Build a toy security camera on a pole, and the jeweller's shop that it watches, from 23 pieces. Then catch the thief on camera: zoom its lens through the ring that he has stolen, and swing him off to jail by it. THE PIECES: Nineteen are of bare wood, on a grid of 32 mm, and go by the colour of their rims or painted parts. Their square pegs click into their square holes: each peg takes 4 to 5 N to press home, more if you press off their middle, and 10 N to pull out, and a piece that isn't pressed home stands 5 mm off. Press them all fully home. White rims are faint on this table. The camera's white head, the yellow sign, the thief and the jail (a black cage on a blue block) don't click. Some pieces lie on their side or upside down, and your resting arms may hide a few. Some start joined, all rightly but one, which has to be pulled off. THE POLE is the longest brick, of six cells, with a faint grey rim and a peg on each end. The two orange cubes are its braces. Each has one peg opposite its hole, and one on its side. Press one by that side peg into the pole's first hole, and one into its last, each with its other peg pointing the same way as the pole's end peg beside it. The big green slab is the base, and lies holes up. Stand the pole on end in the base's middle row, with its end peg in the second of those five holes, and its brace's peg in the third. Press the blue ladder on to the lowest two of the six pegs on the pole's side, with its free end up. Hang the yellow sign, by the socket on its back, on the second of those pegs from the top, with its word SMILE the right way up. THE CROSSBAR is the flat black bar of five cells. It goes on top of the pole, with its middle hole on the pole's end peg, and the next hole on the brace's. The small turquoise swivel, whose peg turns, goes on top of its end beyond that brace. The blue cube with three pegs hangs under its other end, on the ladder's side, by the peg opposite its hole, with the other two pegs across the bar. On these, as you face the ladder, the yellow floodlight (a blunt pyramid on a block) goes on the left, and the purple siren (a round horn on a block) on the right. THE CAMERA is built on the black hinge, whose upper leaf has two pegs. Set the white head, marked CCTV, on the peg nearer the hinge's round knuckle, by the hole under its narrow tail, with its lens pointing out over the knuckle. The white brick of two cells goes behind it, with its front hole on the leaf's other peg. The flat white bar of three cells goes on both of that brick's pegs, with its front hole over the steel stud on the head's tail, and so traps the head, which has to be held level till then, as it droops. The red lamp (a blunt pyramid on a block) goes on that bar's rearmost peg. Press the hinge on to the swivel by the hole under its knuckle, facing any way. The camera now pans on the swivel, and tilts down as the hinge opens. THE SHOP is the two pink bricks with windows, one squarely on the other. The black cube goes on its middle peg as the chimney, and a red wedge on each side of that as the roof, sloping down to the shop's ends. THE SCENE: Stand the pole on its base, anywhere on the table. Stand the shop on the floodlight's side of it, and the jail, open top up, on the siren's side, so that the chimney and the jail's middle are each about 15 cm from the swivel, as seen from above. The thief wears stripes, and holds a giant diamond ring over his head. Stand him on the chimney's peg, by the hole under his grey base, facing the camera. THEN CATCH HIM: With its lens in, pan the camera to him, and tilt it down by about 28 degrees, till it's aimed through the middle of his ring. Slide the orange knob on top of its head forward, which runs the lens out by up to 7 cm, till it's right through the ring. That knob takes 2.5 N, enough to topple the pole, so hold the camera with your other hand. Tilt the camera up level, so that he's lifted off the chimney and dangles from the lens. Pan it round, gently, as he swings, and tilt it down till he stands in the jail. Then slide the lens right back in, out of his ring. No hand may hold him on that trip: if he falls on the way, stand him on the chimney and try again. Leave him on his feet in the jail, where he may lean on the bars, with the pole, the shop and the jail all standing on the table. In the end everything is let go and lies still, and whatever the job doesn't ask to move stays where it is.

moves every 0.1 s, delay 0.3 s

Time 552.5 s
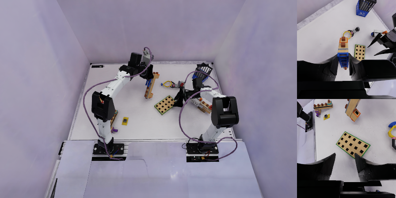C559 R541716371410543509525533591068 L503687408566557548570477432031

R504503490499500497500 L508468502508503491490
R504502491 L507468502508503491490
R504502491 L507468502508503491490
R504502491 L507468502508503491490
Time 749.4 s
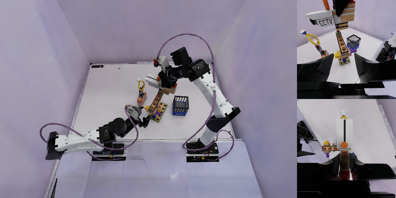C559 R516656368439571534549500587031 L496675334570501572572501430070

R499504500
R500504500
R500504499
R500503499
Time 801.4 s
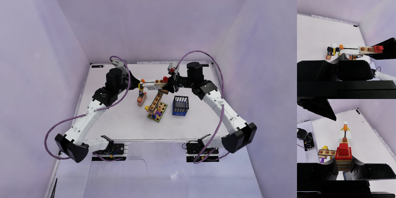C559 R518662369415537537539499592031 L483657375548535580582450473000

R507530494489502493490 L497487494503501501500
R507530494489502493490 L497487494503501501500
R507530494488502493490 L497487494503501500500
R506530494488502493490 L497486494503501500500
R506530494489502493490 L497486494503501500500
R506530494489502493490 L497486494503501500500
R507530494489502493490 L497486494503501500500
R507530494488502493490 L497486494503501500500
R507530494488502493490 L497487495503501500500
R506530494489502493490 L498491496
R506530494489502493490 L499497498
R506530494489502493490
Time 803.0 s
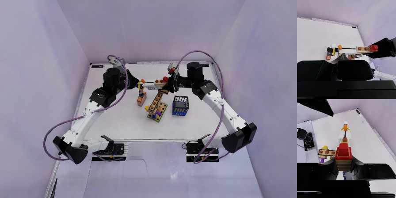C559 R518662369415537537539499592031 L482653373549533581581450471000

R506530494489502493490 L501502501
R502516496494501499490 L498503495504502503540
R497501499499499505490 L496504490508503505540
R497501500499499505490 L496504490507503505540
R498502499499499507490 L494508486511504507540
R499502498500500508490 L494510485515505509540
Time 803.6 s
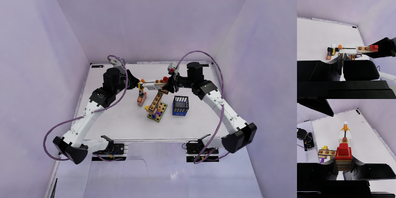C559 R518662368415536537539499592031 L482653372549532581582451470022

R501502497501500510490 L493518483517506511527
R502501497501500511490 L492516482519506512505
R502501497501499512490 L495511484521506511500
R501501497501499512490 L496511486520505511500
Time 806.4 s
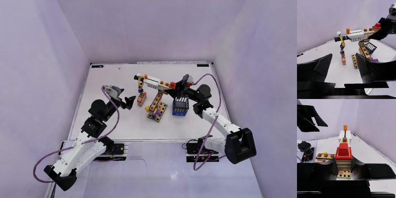C559 R522665366409488540540498591031 L471657354556498583583500444081

R500514500493500499490 L503514504
R500514500493500499490 L503514504
R500514500493499498490 L503513503
R500514500493499498490 L503509503
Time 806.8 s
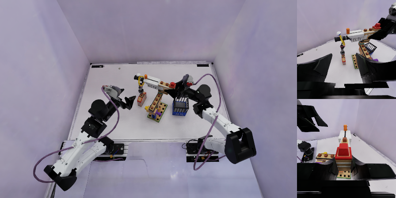C559 R522665366409488540540498591031 L471657354556498583583500444081

R500514500493499499490 L503509503
R500514501493500499490 L503509503
R500514500493499499490 L503509503
R500514501493500498490 L503510503
R500514501493499498490 L502509503
R500514500493499499490 L501507502
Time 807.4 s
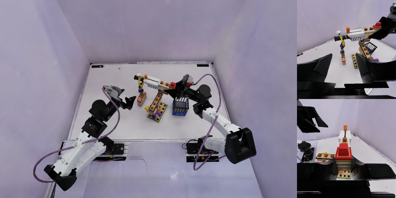C559 R522665366409488540540498591031 L471658355556499583583500444081

R500514501493500499490 L500503501
R500514501493500499490 L500502501
R500514501493499498490 L500502501
R500514500493499498490 L500502501
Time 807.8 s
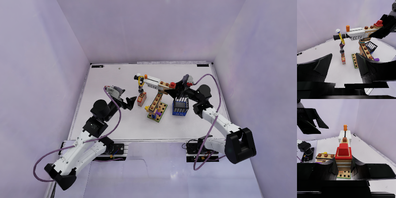C559 R522665366409488540540498591031 L472660355556500583583500444081

R500514501493499499490 L500502501
R500514500493499499490 L500502501
R500524499489499497490 L500502501
R499534498485499496490 L500502501
R500534499485500496490 L500503501
R501533501485501496490 L500503501
R501534502485502495490 L500502500
R502536502484503495490 L500502500
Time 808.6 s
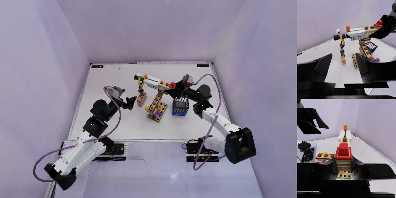C559 R522665366409487540540498591031 L472660355555500583583500445081

R502537502484505494490
R503538503484507494490
R503539504484509493490
R504541504485510492490
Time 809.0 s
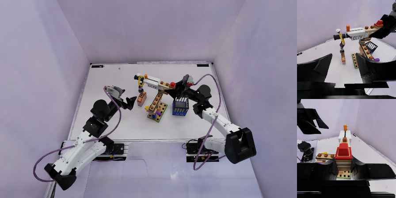C559 R522665367409487540541498591031 L472660355555500583583500445081

R504542504485512492490
R505544504485513491490
R506545505485515490490
R506547505485516489490
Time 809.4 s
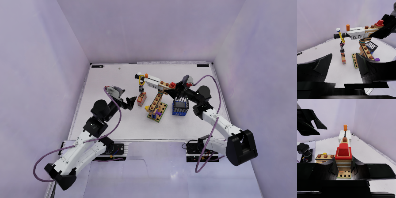C559 R522665366411488544545500589031 L472661355555500583583500445081

R507548505485517489490
R508550505485518488490
R508550505486518488490
R509551505486519487490
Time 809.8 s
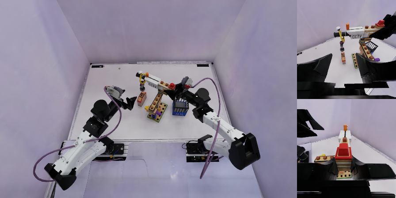C559 R522665366416488554554499584031 L472661355555500583583500445081

R509551505486519486490
R510551505487519486490
R510550505487519486490
R510549505488519485490
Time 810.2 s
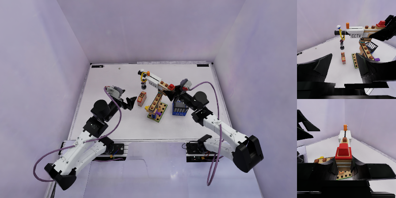C559 R521665365424488563564499577031 L472661355555500583583500445081

R510547505489519485490
R510545505490519486490
R511543504491519486490
R511542504491519486490
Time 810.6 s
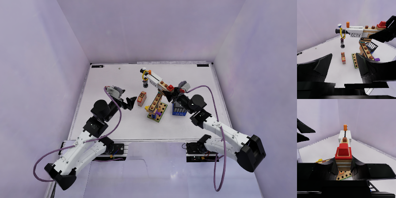C559 R521665365431488571572499569031 L472661355555500583583500445081

R511540505492519486490
R510539505493519486490
R510536504493519486490
R510533504494519486490
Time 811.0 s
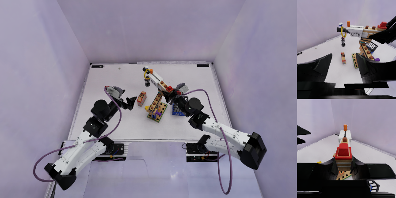C559 R520665364441488580581499559031 L472661355555500583583500445081

R510531504494519487490
R509530504494519486490
R509527503495519486490
R509526503495519486490
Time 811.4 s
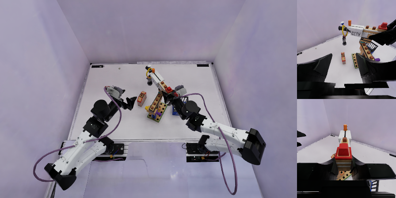C559 R520665363452487586587499549031 L472661355555500583583500445081

R509525502495519487490
R509526502495519487490
R509524502495519487490
R509522501495519487490
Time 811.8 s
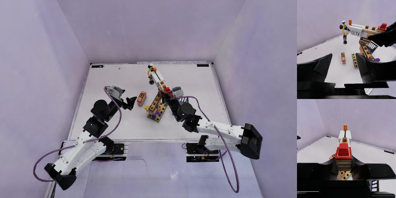C559 R519665363462486592592499538031 L472661355555500583583500445081

R509521501495519488490
R509520501495520488490
R509519500495520489490
R509517500495520489490
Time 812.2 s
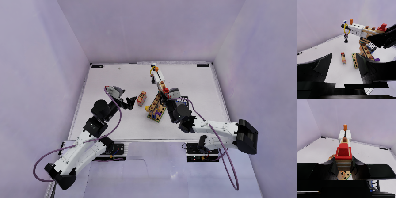C559 R518665363472486595596499528031 L472661355555500583583500445081

R509517499496519489490
R508516499496518489490
R508516499496517490490
R508515498495517490490
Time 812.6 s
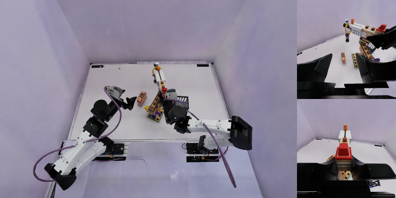C559 R517665363485487598599499515031 L472661355555500583583500445081

R507515498495516490490
R507515498494515491490
R507515498494513491490
R507515498494512491490
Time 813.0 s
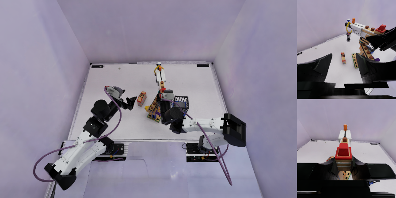C559 R517665363493486599600499506031 L472661355555500583583500445081

R504516498495510491490
R502517498495508490490
R502517498495507490490
R502517498494506490490
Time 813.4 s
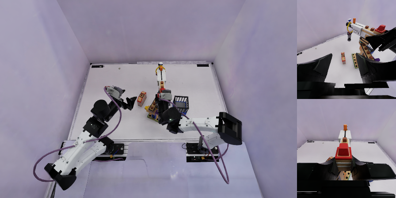C559 R516665363501487599600499499031 L472661355555500583583500445081

R503517498494505491490
R503517498494505491490
R503517498494505491490
R503517498494505491490
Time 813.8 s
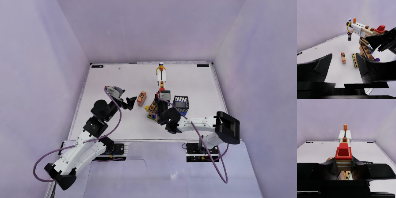C559 R516665363502486599600498497031 L472661355555500583583500445081

R503517498494505491490
R503517498494505491490
R502513499496504493490
R501509499497503496490
R501505499498501498490
R500501500500500500490
R500501500500500500540
R500502499499501500540
R500503500499501499540
R500499500500501500508
R500497500
R500496499
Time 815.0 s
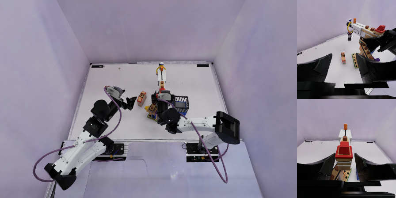C559 R516666363502487599600497497069 L472661355555500583583500445081

R500496499500500503500
R500495499500500504500
R500495499501500504500
R499491499500500503500
